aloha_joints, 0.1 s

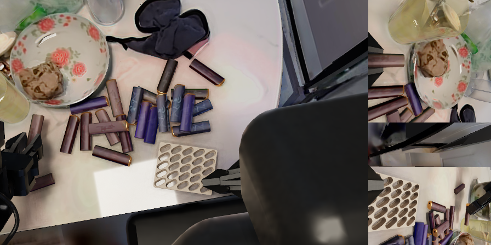R joints 22 -34 41 -121 15 17 36, 139 44 30, 8 82 -56, 100 -9 1, 0. L joints 66 54 23 -126 48 17 5, 260 371 56, 65 -18 -74, -26 -97 0, 20. Camera 69 109 874, 22 -3 -97, -15 -99 0
[1.154, 0.946, 0.397, -2.195, 0.844, 0.294, 0.079, 0.19, 0.390, -0.586, 0.714, -2.117, 0.259, 0.297, 0.620, 0.00]

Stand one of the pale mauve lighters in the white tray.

[1.134, 1.001, 0.508, -2.319, 1.086, 0.578, 0.261, 0.14, 0.392, -0.584, 0.715, -2.109, 0.263, 0.311, 0.618, 0.00]
